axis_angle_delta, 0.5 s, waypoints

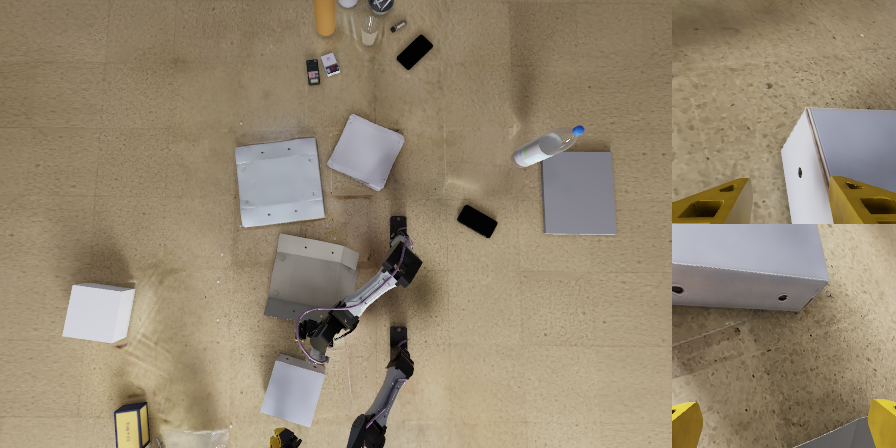R 358 145 162, 52 56 -64, 85 -35 39, 75. L 480 499 122, 75 -50 -43, -40 -86 30, 36. Camera 264 -196 1237, 0 -8 -100, -100 -1 0

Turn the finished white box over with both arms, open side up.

right position: 2.1 9.6 -3.0; rotation: 0.17 -0.61 0.77 11.5; gripper: 7.5
left position: 0.0 -0.3 -0.2; rotation: -0.71 0.21 -0.67 1.3; gripper: 3.6
